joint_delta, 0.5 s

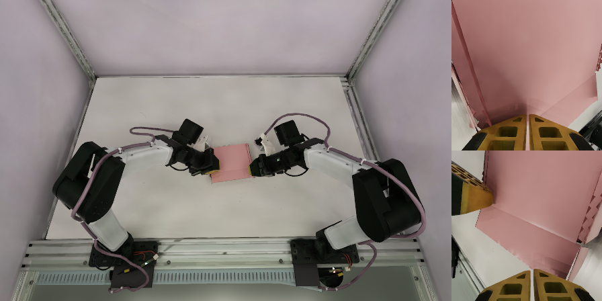R joints 21 87 45 -25 -40 11, 243 -93 73, 2 71 -71, 31 -68 -66, 0. L joints -33 100 54 -18 32 -44, 265 22 52, 2 -64 -77, 3 -76 64, 0. Camera -112 -3 852, 49 -1 -87, -1 -100 0

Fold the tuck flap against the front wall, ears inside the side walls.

R530502475564554687500
